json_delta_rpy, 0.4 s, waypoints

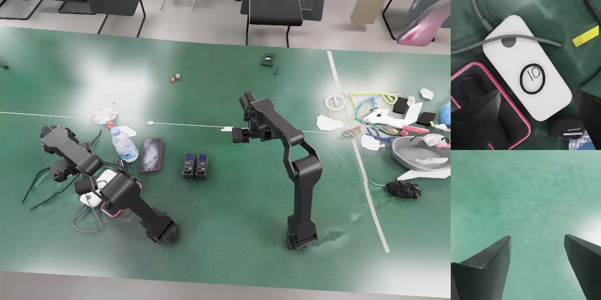R 374 -80 71, 13 -7 -99, 13 -99 9, 44. L 164 519 112, -6 13 -99, 90 44 0, 63. Camera -157 24 921, 49 2 -87, 5 -100 1

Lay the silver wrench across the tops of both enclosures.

{"right": {"position": {"x": 0.6, "y": -172.9, "z": -10.3}, "rotation": {"roll": 0.6, "pitch": 6.0, "yaw": 2.7}}, "left": {"position": {"x": -0.2, "y": -0.1, "z": 0.0}, "grip": 0.72}}
